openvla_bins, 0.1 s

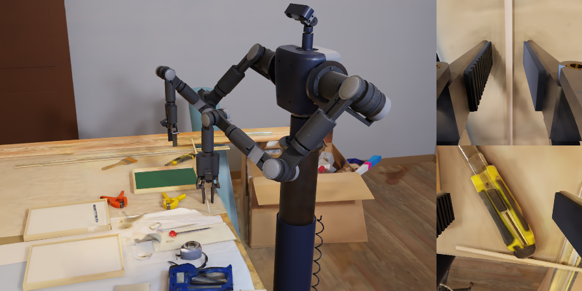R -218 -9 2276, 1 94 33, -34 -31 89, 74. L -41 215 1898, 0 94 35, -99 3 -10, 26. Camera 868, 0 -94 -34

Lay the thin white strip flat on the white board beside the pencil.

128 128 128 128 128 128 252 128 128 128 128 128 128 69
